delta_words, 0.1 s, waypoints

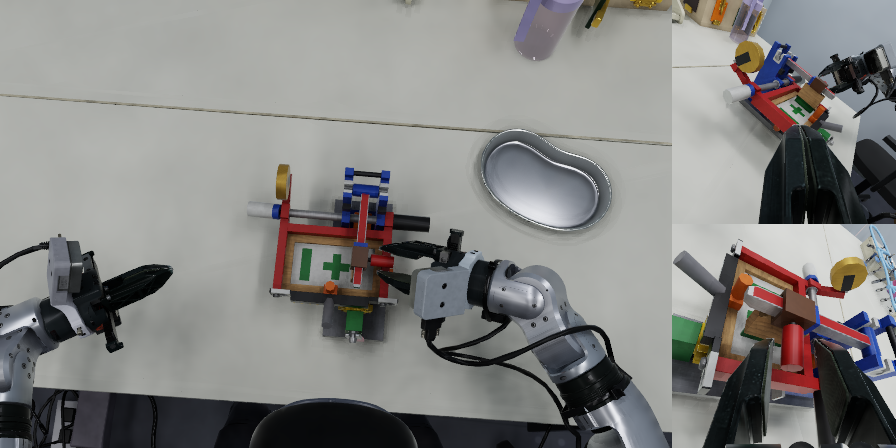R 59 805 199, -87 39 31, 8 -51 86, 26. L -190 785 181, 91 2 42, 37 -51 -78, 0. Camera 925, 0 96 29, 100 0 0

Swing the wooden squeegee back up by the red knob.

R left 3 down 3 away 2 tipaway 1 cw 1 open 1 L away 1 tipaway 0
